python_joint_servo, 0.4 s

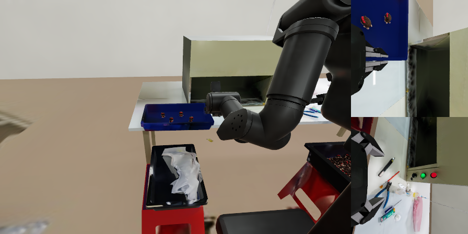R joints 32 -8 -2 -137 -6 46 5, 361 -226 107, 81 13 -58, 15 -99 -1, 107. L joints 24 22 7 -118 23 36 3, 401 324 49, 80 -1 -60, -2 -100 0, 12. Camera -414 577 495, 86 -6 -51, -7 -100 0
right.servo_j([0.550, -0.140, -0.043, -2.390, -0.102, 0.798, 0.094])
right.gripper.move(0.107)
left.servo_j([0.416, 0.377, 0.124, -2.051, 0.395, 0.632, 0.053])
left.gripper.move(0.012)

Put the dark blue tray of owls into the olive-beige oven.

left.servo_j([0.405, 0.356, 0.048, -2.080, 0.393, 0.650, 0.129])
left.gripper.move(0.000)
